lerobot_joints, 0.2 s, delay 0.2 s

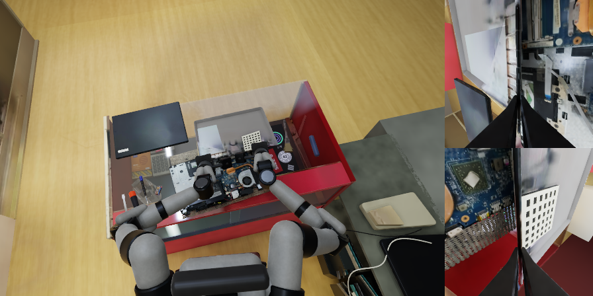R joints -11 46 -34 -118 -60 37 -52, 541 -190 73, 65 -6 -76, 76 13 64, 4. L joints -29 29 -63 -112 -32 67 -27, 497 45 73, 65 -4 -76, -75 -15 -64, 5. Camera -15 -18 1162, 47 -1 -88, -5 -100 -2
{"right_j1.pos": -11.4, "right_j2.pos": 46.0, "right_j3.pos": -33.7, "right_j4.pos": -118.1, "right_j5.pos": -60.2, "right_j6.pos": 36.9, "right_j7.pos": -52.1, "right_grip.pos": 5, "left_j1.pos": -29.1, "left_j2.pos": 28.8, "left_j3.pos": -62.6, "left_j4.pos": -112.0, "left_j5.pos": -32.1, "left_j6.pos": 66.7, "left_j7.pos": -26.5, "left_grip.pos": 5}

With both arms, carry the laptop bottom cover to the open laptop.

{"right_j1.pos": -4.8, "right_j2.pos": 52.3, "right_j3.pos": -39.0, "right_j4.pos": -130.1, "right_j5.pos": -65.6, "right_j6.pos": 46.4, "right_j7.pos": -50.6, "right_grip.pos": 0, "left_j1.pos": -24.6, "left_j2.pos": 38.7, "left_j3.pos": -66.6, "left_j4.pos": -124.6, "left_j5.pos": -32.9, "left_j6.pos": 70.0, "left_j7.pos": -21.3, "left_grip.pos": 0}
